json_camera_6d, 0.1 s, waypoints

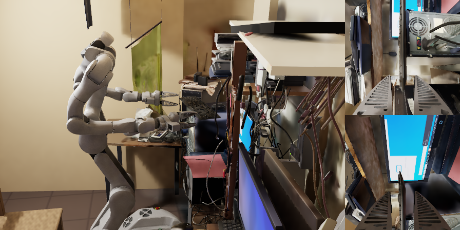R 128 23 1889, 88 -10 46, -6 94 33, 60. L 28 -106 2241, 100 7 0, -7 94 32, 58. Camera 938, 0 -94 -34
{"right": {"position": [0.128, 0.023, 1.889], "rotation": [0.466, 0.321, -0.825, -0.063, 0.942, 0.330], "gripper": 0.060}, "left": {"position": [0.028, -0.106, 2.241], "rotation": [-0.020, 0.323, -0.946, -0.066, 0.944, 0.324], "gripper": 0.058}}

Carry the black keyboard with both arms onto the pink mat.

{"right": {"position": [0.148, 0.020, 1.899], "rotation": [0.468, 0.317, -0.825, -0.067, 0.944, 0.324], "gripper": 0.060}, "left": {"position": [0.048, -0.106, 2.241], "rotation": [-0.027, 0.332, -0.943, -0.065, 0.941, 0.333], "gripper": 0.060}}
